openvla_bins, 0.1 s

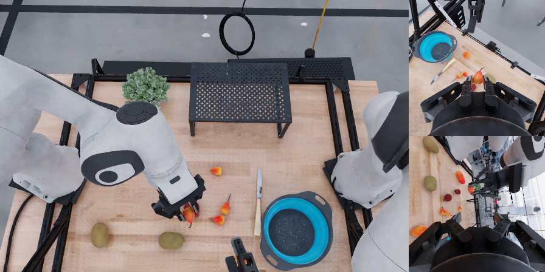R 63 253 720, -29 -70 65, 9 -70 -71, 85. L -42 183 799, 24 69 69, -83 52 -23, 27. Camera 1027, -1 -39 -92

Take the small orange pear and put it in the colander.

127 127 130 132 128 124 255 132 127 124 123 133 129 0
